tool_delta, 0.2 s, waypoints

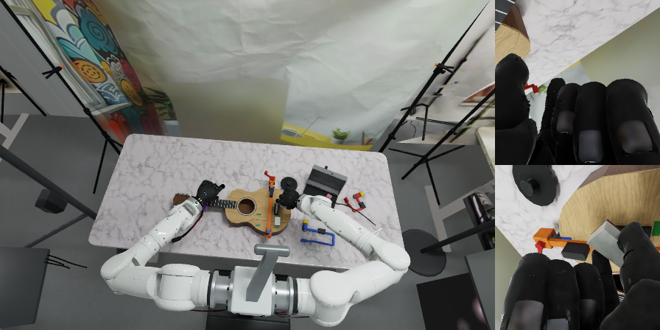R 191 1271 508, -21 96 -16, 61 0 -79, 23, tips 20 -137 207, 31 -154 192, 12 -122 113, 25 -126 115, 25 -115 98. L -146 1254 564, 43 88 18, 31 -34 89, 34, tips -18 146 192, -6 180 196, -9 130 109, -4 126 98, 9 126 85. Camera 1416, 0 87 50, 100 0 0

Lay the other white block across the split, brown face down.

R474491506496501482477t500500500i500500500 L500500500500500500502t500500500r500500500
